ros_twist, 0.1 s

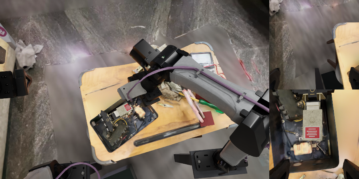R 247 -5 150, -17 40 -90, 91 42 2, 66. L 279 355 302, 48 -1 -88, 0 -100 1, 90. Camera 53 21 798, 33 -3 -95, -9 -100 0

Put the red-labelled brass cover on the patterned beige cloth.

right_twist: {linear: {x: -0.009, y: 0.009, z: -0.022}, angular: {x: 0.02, y: -0.02, z: -0.01}}
right_gripper: {position: 0.066}
left_twist: {linear: {x: 0.000, y: 0.000, z: 0.000}, angular: {x: 0.00, y: 0.00, z: 0.00}}
left_gripper: {position: 0.090}
